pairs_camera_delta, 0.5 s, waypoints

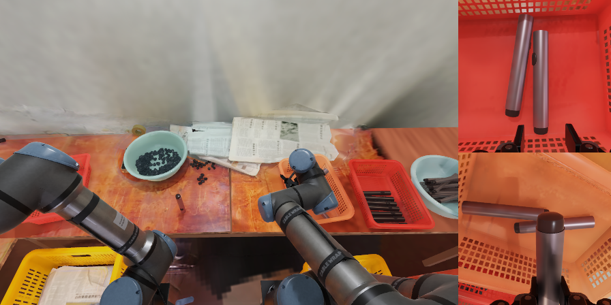R 354 114 944, 45 30 84, -57 -63 53, 23. L -824 186 992, 17 60 78, 18 76 -63, 44. Camera 964, 0 -64 -77

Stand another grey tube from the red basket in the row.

R: position x=+0 y=+0 z=+0 grip=-23 | L: position x=+6 y=+15 z=+18 rotation rx=+0.1 ry=+0.3 rz=+0.0 grip=-1
